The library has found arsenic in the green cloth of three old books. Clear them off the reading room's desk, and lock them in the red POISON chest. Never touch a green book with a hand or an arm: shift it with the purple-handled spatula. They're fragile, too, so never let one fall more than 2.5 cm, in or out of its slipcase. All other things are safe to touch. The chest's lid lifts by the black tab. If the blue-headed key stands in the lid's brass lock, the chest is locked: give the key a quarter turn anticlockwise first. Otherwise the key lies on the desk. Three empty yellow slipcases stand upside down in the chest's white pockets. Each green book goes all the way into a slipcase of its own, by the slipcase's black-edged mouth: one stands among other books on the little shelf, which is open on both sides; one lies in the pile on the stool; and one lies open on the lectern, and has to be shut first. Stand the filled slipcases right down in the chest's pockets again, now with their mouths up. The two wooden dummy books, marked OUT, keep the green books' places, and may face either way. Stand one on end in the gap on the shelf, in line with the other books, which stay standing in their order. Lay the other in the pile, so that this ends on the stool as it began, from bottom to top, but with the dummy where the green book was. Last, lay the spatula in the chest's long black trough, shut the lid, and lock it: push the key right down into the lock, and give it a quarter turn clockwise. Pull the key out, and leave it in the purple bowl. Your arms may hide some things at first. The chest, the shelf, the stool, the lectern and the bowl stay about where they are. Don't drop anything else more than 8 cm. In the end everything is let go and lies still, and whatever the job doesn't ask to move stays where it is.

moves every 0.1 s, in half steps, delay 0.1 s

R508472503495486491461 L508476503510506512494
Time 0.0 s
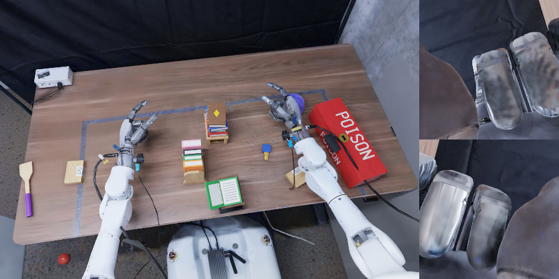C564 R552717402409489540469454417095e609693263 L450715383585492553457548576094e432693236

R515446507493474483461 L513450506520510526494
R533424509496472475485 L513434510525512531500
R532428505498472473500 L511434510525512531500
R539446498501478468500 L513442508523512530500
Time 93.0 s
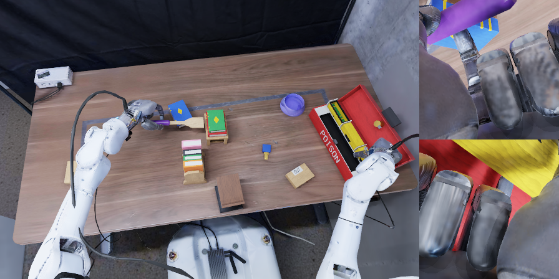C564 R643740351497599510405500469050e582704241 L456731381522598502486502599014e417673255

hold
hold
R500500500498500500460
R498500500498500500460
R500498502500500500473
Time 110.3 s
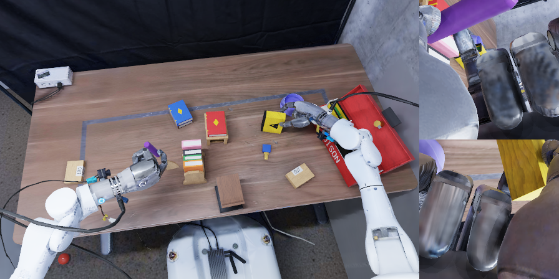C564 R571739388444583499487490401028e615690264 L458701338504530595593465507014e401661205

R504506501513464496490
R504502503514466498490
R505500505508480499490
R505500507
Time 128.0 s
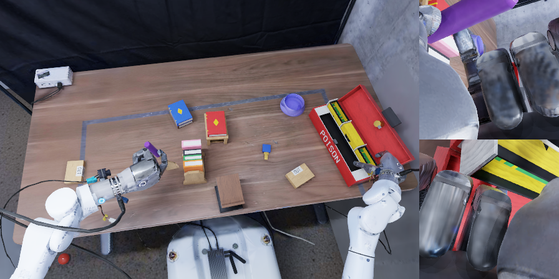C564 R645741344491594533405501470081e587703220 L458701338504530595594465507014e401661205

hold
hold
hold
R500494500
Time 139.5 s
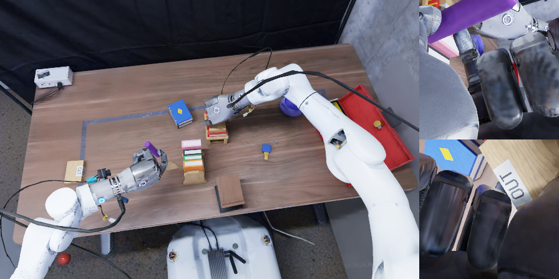C564 R508732386498589546600499506059e584650312 L458701338504530595594465507014e401661205

hold
R498498500500500500522
R498498500500500500522
R500500500500500500518
hold
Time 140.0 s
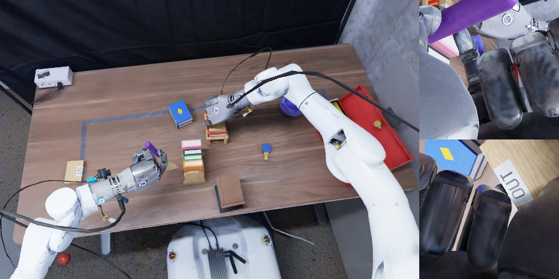C564 R508732386498589546600499506075e584650312 L458701338504530595594465507014e401661205

hold
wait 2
R500494500
R500486500
R502468502502502500500
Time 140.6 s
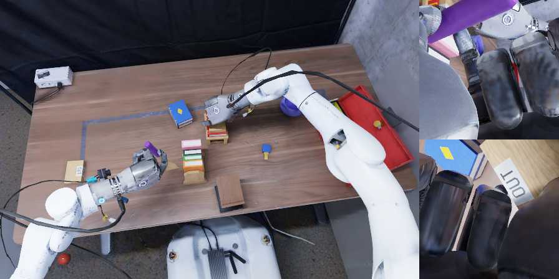C564 R508731386498589546600499506075e585650312 L458701338504530595594465507014e401661205

R507454505502504500500
R519456507506514501500
R529464509508524501500
R541480507510532502500
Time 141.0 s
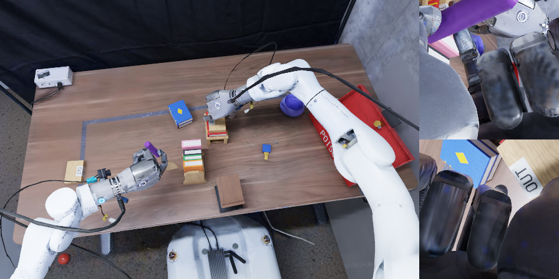C564 R512723388503587549600499496075e592652310 L458701338504530595594465507014e401661205

R546490505512536504500
R550496504512538504500e571554451
R550498504512538504500e563546452
R548498502512536502500
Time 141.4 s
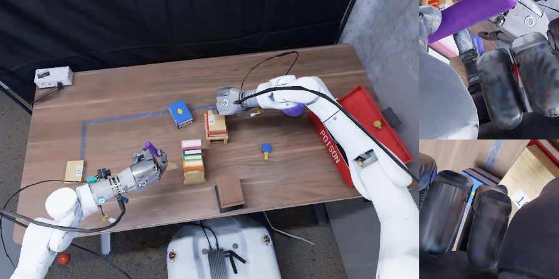C564 R521720391516582554595502469075e604662301 L458701338504530595594465507014e401661205

R545498499512536504500
R547496500512538504500
R547494500511538506500
R545494497511536506500
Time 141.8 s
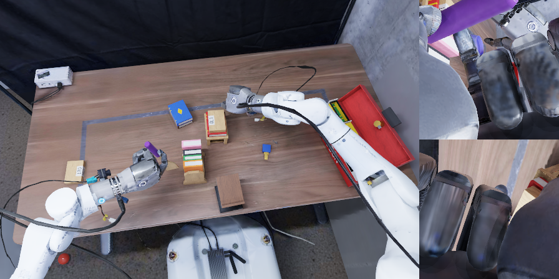C564 R530719392527579556585507448075e611670293 L458701338504530595594465507014e401661205

R547494500511536506500
R547494500511538508500
R545492499511538508500
R543492497511536510500
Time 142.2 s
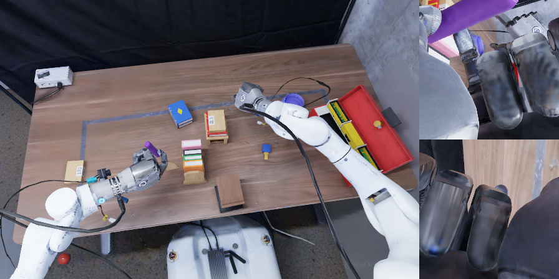C564 R541716394540575553565518426075e614677284 L458701338504530595594465507014e401661205

R541490497511536510500
R545492497510538512500
R541492495510536512500
R543492495510536512500
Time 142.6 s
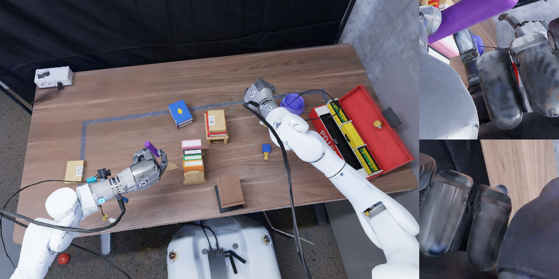C564 R549713394547574548544527415075e613683278 L458701338504530595594465507014e401661205

R543492495510536514500
R543492495510536516500
R546492493510536514500
R546492493510536516500
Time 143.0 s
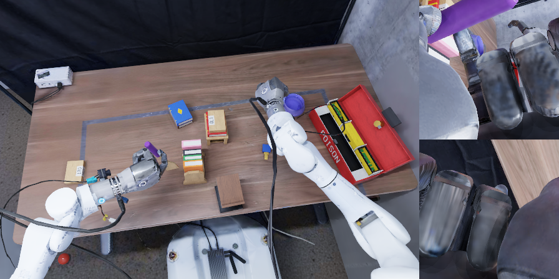C564 R559710394552575541518538409075e609688274 L458701338504530595594465507014e401661205

R548496494509536518500
R552498492507536517500
R552498492507534517500
R554498493507534519500
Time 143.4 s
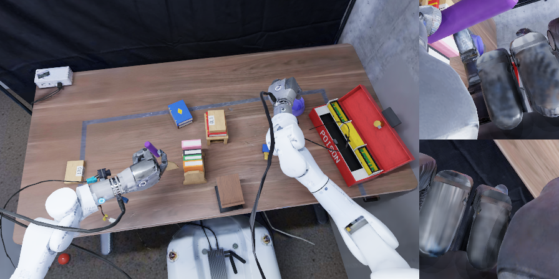C564 R569708393552578534490545411075e603692271 L458701338504530595594465507014e401661205

R556500491505536519500
R561504488505536521500
R561504488505534521500e460516487
R567508487502536523500e458516487
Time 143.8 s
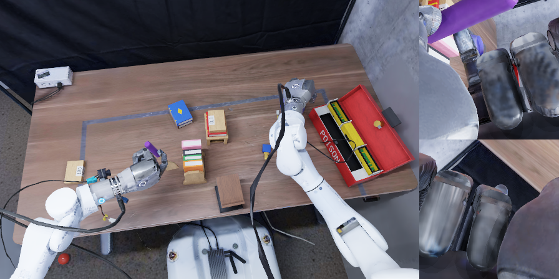C564 R580707391548584525463545419075e598695270 L458701338504530595594465507014e401661205

R570514483500536524500
R574516484498534522500
R574516484498532522500
R548510490500522514500e463508494
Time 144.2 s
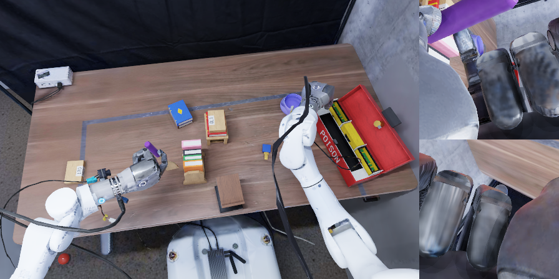C564 R595710387537592513435536433075e590697269 L458701338504530595594465507014e401661205

R548512490498520514500e454508495
R558526483495524519500
R561522484495524515500
R557520487494520513500
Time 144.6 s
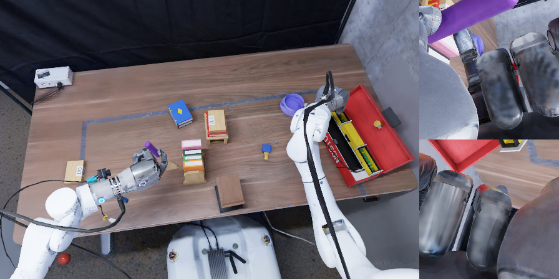C564 R605713385529595507423528443075e585697269 L458701338504530595594465507014e401661205

R559526485491520515500e468498509
R563526484493522515500e460496510
R562532482491522517500
R568532483490522514500
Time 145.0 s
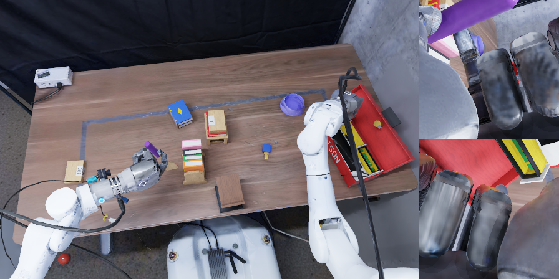C564 R616719382520598498414517452075e581696271 L458701338504530595594465507014e401661205

R563532484490520513500e484488524
R544520491494514509500e473492516
R534520491494510509500
R536518492495510507500
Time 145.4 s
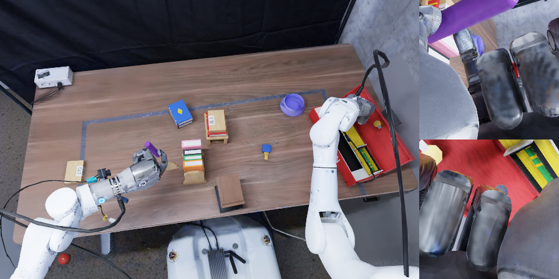C564 R625724379512599491408508461075e578694275 L458701338504530595594465507014e401661205

R534518491493510505500e483490517
R528514492495508505500e475490516
R517514497497506506500
R519510495497506504500
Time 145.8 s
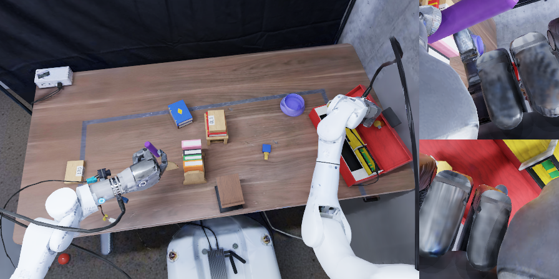C564 R631727378509599487406503465075e576693277 L458701338504530595594465507014e401661205

R513508496
R515506496497504504500e482492511
R515508496e477490515
R511508498497504504500
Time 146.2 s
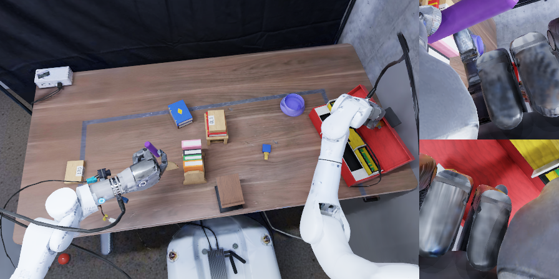C564 R633729377507599485406502467075e575692279 L458701338504530595594465507014e401661205

R511506498
R504502501
hold
hold
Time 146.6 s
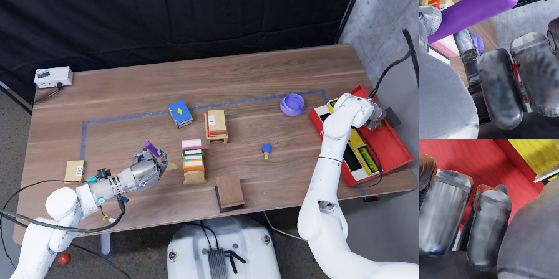C564 R634730377506598483405500468075e574691280 L458701338504530595594465507014e401661205

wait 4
R502514500500502500476
R502528500500502500476
R498534498500500502490
R494526497
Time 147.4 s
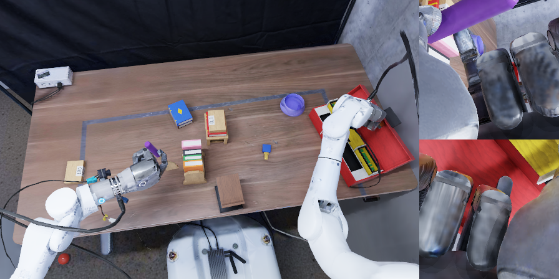C564 R635733377506599484405501469052e574691280 L458701338504530595594465507014e401661205

R497524495
R496522497
R496522497
R496520497
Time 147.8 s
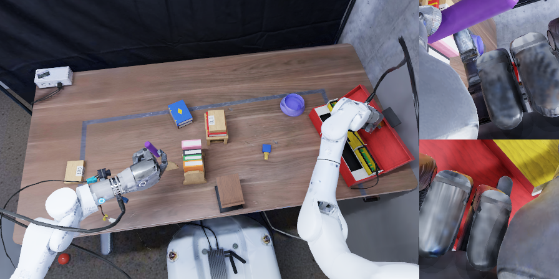C564 R635736377506599484405500469052e574691279 L458701338504530595594465507014e401661205

R496520497
R496520497
R496514497
R494508497
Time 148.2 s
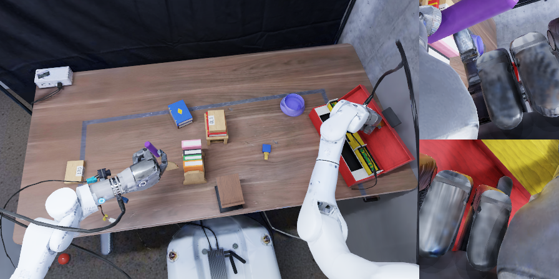C564 R635739377506599484405500469052e574691279 L458701338504530595594465507014e401661205

R494506497
R496504497
R496504499
R496502499
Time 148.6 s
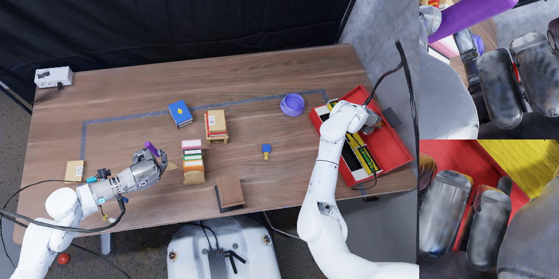C564 R635739377505599484405500469052e574692279 L458701338504530595594465507014e401661205

R496502499
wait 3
R500502500500500500460
R500502500500500500460
R500502500500500500473
R500500500500500500476
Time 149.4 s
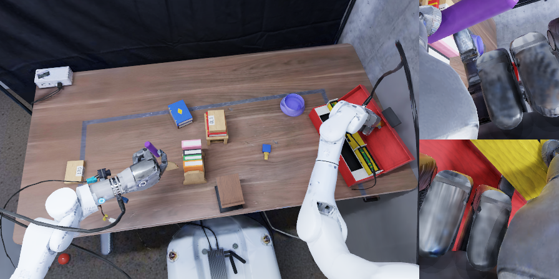C564 R635739377505599484405500469028e573692279 L458701338504530595594465507014e401661205

R502496500500500500476
R502492500500500500476
R504478503
R505464505
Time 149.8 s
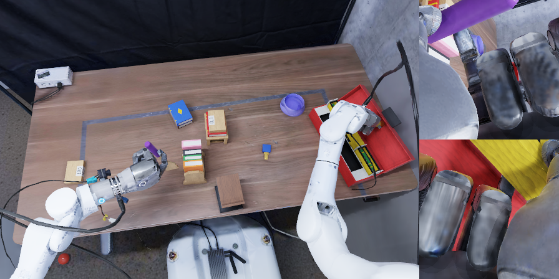C564 R635739377505598483405499469028e574691279 L458701338504530595594465507014e401661205

R505452505
R505448507
R505446507
R505444505
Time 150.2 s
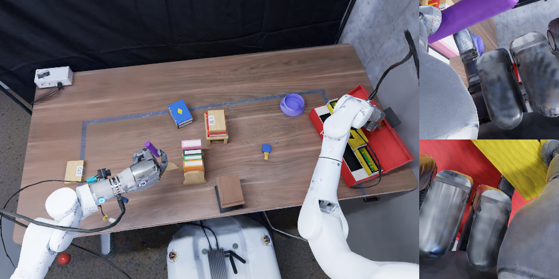C564 R635732377505598483405499469028e574691280 L458701338504530595594465507014e401661205

R504438503503500496490e484488514
R500434502503500494490e476488512
R488438500508500487490
R480444497509500481490
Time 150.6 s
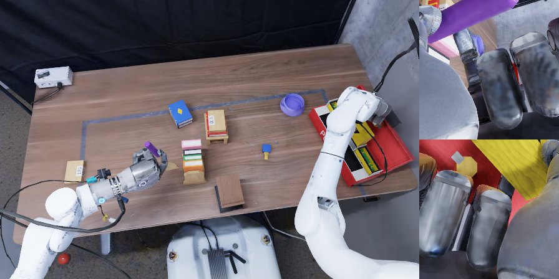C564 R635719377510598485405505469028e571690281 L458701338504530595594465507014e401661205

R460464497514494486490
R451478500518488491490
R443496499520482503490
R437506502522478516490
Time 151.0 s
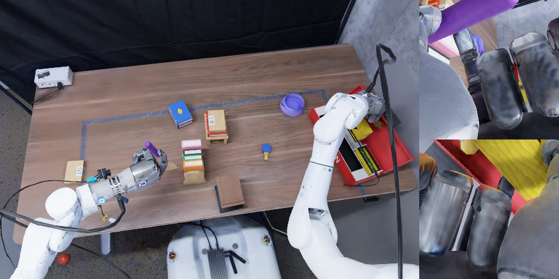C564 R627714377516599496407513465028e566693274 L458701338504530595594465507014e401661205

R439508498523478520490
R442506495521478520490
R443506489519476517490e534532431
R443506487519476517490e548534427
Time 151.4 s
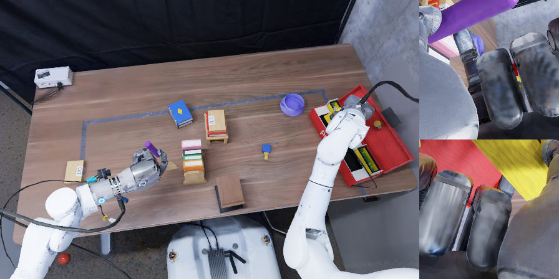C564 R613715378500599513413507451028e565698263 L458701338504530595594465507014e401661205

R446506481519474517490
R440506480519474519490
R450504473517476519490
R446506471517474521490e547514427
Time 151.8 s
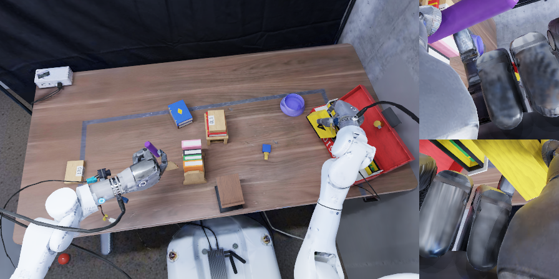C564 R600716376482595526423503436028e571703249 L458701338504530595594465507014e401661205

R448506469515474519490e557512424
R451510466514474516490
R443508464513474520490
R447506463513474520490
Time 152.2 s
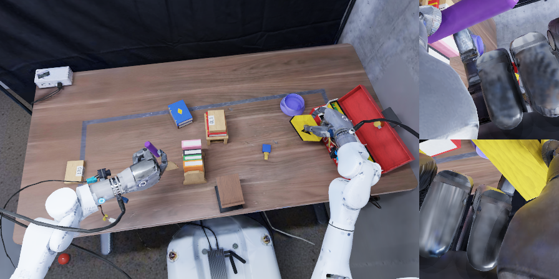C564 R585716370459586531439500421028e579704234 L458701338504530595594465507014e401661205

R448508461513474520490e536498441
R448510461511476520490e541496446
R472514473504486511490
R468510474504484513490
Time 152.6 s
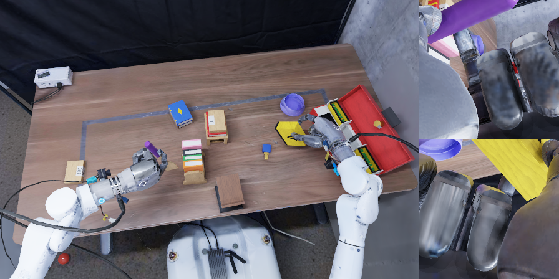C564 R575716364444577530452499412028e583704226 L458701338504530595594465507014e401661205

R452504470509478520490
R465508476506484513490
R468514474504486513490
R450504472507480519490
